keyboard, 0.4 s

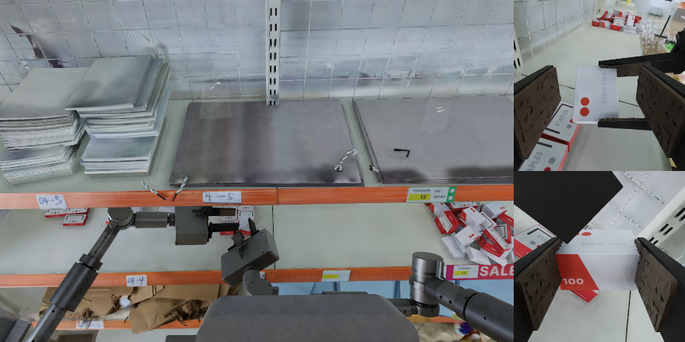R -59 834 550, -14 28 95, 82 -50 27, 44. L -92 807 563, 95 26 17, 21 -18 -96, 51. Camera 918, -2 73 68, 100 3 0

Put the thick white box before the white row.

R> d2 r1 w1 x5 L> d12 f14 w1 x1
